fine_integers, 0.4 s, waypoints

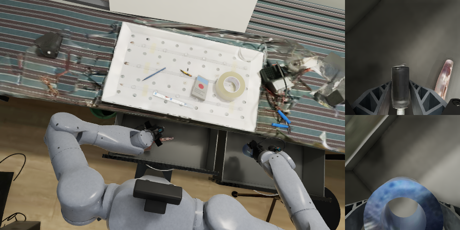R 259 -451 -36, 25 0 -97, -69 -70 -18, 66. L 284 25 -168, 41 -32 -85, -74 -67 -11, 19. Camera 147 26 1015, 19 -5 -98, 18 -98 8
25907,-45101,-3623,-27870,11698,-3579,6572,28351,2479,-16842,26419,-12220,8038,1935

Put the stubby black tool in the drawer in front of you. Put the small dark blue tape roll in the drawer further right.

24797,-55482,-10623,-29366,10419,-3585,2424,29087,1803,-21242,26444,-12298,8004,3642
